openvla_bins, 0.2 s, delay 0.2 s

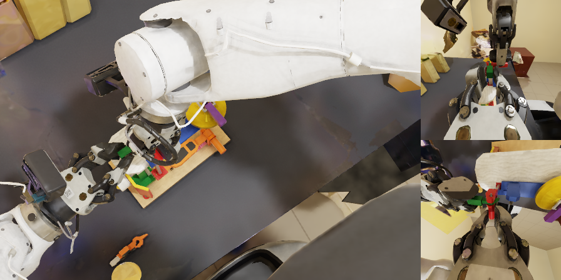R -91 18 733, -19 46 87, 76 -49 42, 12. L -139 22 734, 77 -63 4, 62 74 -24, 13. Camera 1001, 0 -27 -96

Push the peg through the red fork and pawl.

128 128 128 128 128 128 55 128 128 128 128 129 129 0
